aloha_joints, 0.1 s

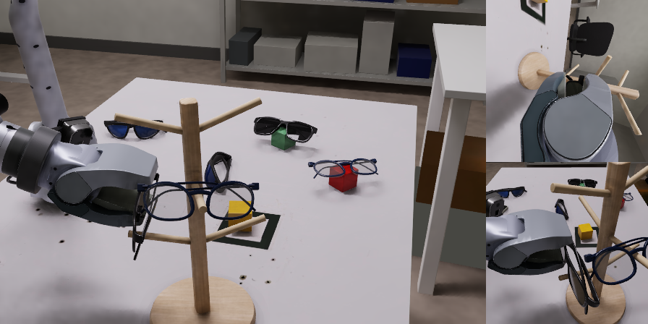R joints -82 106 -59 49 68 -99, 260 -234 180, 91 17 -38, 37 12 92, 44. Camera 547 -857 594, -20 86 -48, 97 23 0
[-1.423, 1.850, -1.029, 0.856, 1.189, -1.733, 0.43]

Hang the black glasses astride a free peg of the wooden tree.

[-1.380, 1.875, -0.958, 0.695, 1.182, -1.649, 0.32]
